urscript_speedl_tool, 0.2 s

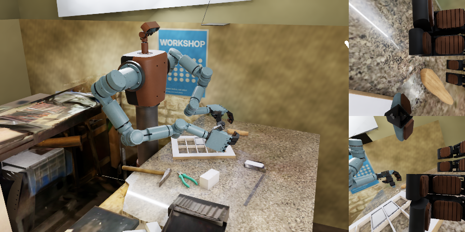R 289 648 1556, 18 -15 97, -66 -75 1, 66, tips -75 -66 114, -90 -144 119, -66 -155 116, -14 -82 62, 5 -92 53. L 328 767 1945, 0 100 0, 68 1 73, 90, tips -77 65 114, -95 166 113, -71 179 110, -12 83 62, 8 92 53. Base. Camera 843, 0 34 94, 100 0 0

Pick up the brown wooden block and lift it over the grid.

speedl(in_tool([0.000, 0.000, 0.000, 0.00, 0.00, 0.00]), a=5) # right
rq_move(136) # right
set_thumb([0.000, 0.000, 0.000]) # right
set_index([0.000, 0.000, 0.000]) # right
set_middle([0.000, 0.000, 0.000]) # right
set_ring([0.000, 0.000, 0.000]) # right
set_little([0.000, 0.000, 0.000]) # right
speedl(in_tool([-0.084, 0.132, -0.007, -0.02, -0.01, -0.09]), a=5) # left
rq_move(98) # left
set_thumb([0.000, 0.000, 0.000]) # left
set_index([0.000, 0.000, 0.000]) # left
set_middle([0.000, 0.000, 0.000]) # left
set_ring([0.000, 0.000, 0.000]) # left
set_little([0.000, 0.000, 0.000]) # left
set_base([0.000, 0.000, 0.00])
